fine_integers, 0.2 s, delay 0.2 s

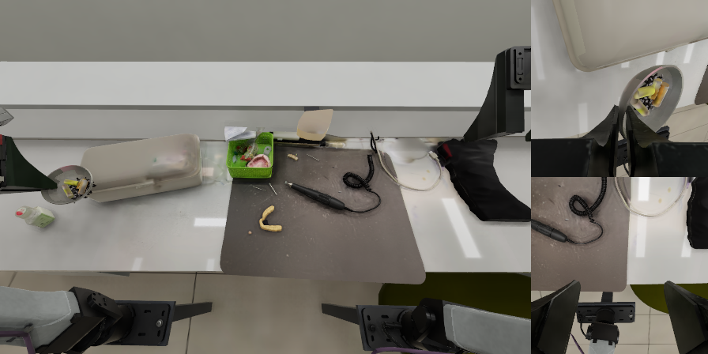R 276 -359 311, 48 -1 -88, 0 -100 1, 87. L 256 471 160, 42 -37 -83, 7 -89 44, 7. Camera 55 -5 558, 49 2 -87, 2 -100 -1
27584,-35887,31081,30302,81,7775,8700,25646,47110,15992,26424,2293,5564,717

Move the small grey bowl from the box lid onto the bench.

27575,-35883,31093,30301,83,7777,8700,19296,51630,11893,25717,1475,4753,0
